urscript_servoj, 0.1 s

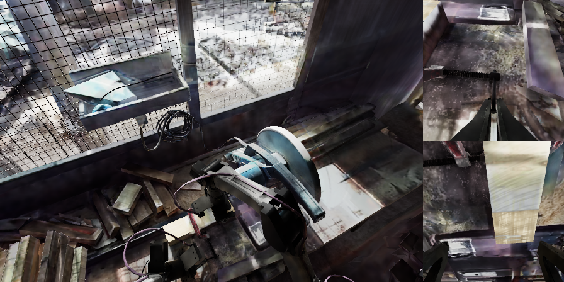R joints 39 123 108 -78 5 -66, 323 11 112, 2 -10 -99, 97 25 -1, 90. L joints -2 71 2 11 52 48, 171 92 33, 30 -80 -51, -92 -38 5, 5. Camera -90 59 908, 70 -4 -71, -9 -100 -3
servoj([0.6766, 2.1484, 1.8852, -1.3583, 0.0878, -1.1437]) # right
rq_move(0) # right
servoj([-0.0315, 1.2383, 0.0431, 0.1989, 0.9146, 0.8349]) # left
rq_move(241) # left

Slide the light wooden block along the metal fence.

servoj([0.6738, 2.2164, 1.9566, -1.3737, 0.1303, -1.1976]) # right
servoj([-0.0319, 1.2229, 0.0338, 0.2310, 0.9696, 0.8480]) # left
rq_move(249) # left
